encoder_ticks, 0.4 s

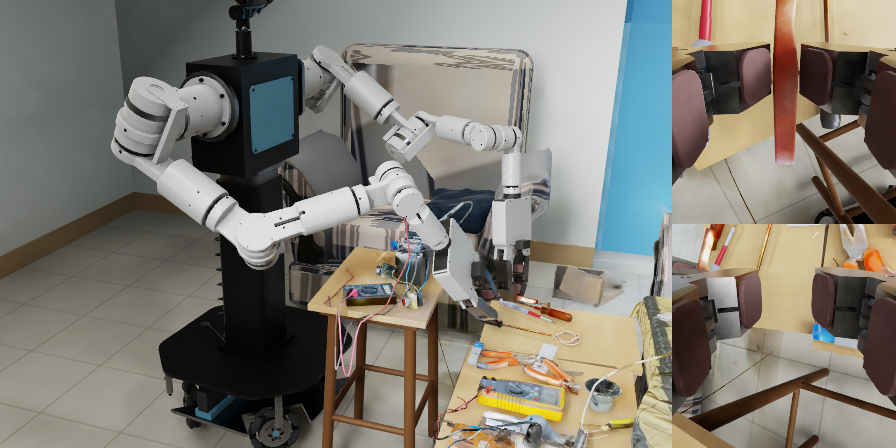R joints 151 -92 43 56 58 -65 -150, 704 -5 145, 29 60 -75, 20 -80 -56, 46. L joints -144 -90 136 -50 -41 79 -19, 712 217 68, 14 -21 -97, -29 -94 16, 22. Torso joints 16. Base. Camera 1090 -1636 956, -42 84 -34, 89 45 0
3765,1003,2533,2690,2709,1305,344,46,414,1020,3594,1474,1580,2951,1827,22,16,0,0,2048

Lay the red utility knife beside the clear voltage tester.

3765,1003,2533,2690,2709,1305,344,45,417,1019,3596,1481,1583,2945,1831,21,16,0,0,2048
